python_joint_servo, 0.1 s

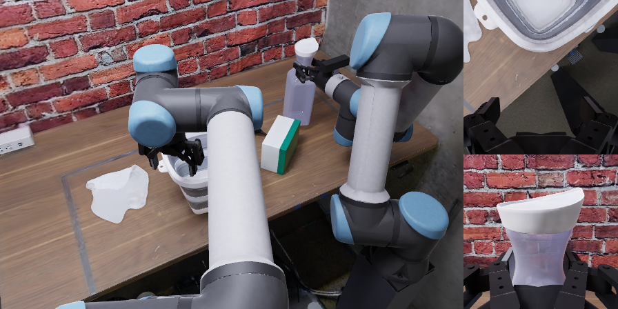R joints -214 -63 131 -244 -56 -2, 607 -332 272, 100 0 -5, 0 -100 1, 48. L joints -205 -116 116 -90 -91 18, 332 240 305, 0 -1 -100, -68 -73 1, 85. Camera -275 408 958, 63 -33 -70, -47 -88 -1
right.servo_j([-3.736, -1.107, 2.287, -4.260, -0.975, -0.041])
right.gripper.move(0.048)
left.servo_j([-3.574, -2.025, 2.020, -1.566, -1.585, 0.312])
left.gripper.move(0.085)

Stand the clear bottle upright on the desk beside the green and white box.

right.servo_j([-3.735, -1.052, 2.293, -4.314, -0.976, -0.041])
right.gripper.move(0.009)
